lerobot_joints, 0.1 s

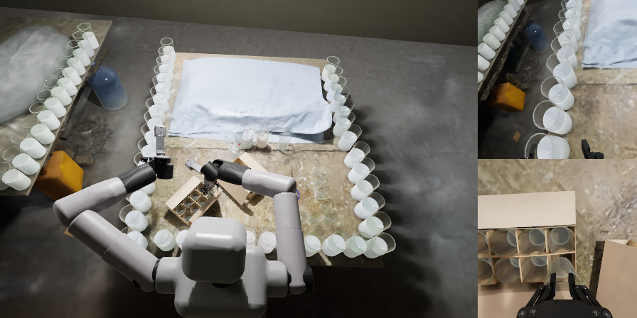R joints 92 -2 -111 -66 133 57 -31, 441 109 115, 10 12 -99, 75 -66 0, 18. L joints -126 53 133 -109 -141 21 69, 513 358 285, 55 43 -71, 24 -90 -37, 70. Camera -105 -32 1320, 52 -1 -85, 3 -100 2
{"right_j1.pos": 92.2, "right_j2.pos": -1.9, "right_j3.pos": -111.4, "right_j4.pos": -66.1, "right_j5.pos": 133.5, "right_j6.pos": 57.0, "right_j7.pos": -30.8, "right_grip.pos": 25, "left_j1.pos": -125.6, "left_j2.pos": 53.1, "left_j3.pos": 133.5, "left_j4.pos": -108.5, "left_j5.pos": -140.9, "left_j6.pos": 21.5, "left_j7.pos": 69.4, "left_grip.pos": 99}

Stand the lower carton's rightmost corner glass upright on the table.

{"right_j1.pos": 94.2, "right_j2.pos": -1.6, "right_j3.pos": -110.8, "right_j4.pos": -66.7, "right_j5.pos": 135.7, "right_j6.pos": 58.2, "right_j7.pos": -31.8, "right_grip.pos": 50, "left_j1.pos": -125.6, "left_j2.pos": 53.1, "left_j3.pos": 133.5, "left_j4.pos": -108.5, "left_j5.pos": -140.9, "left_j6.pos": 21.5, "left_j7.pos": 69.4, "left_grip.pos": 100}
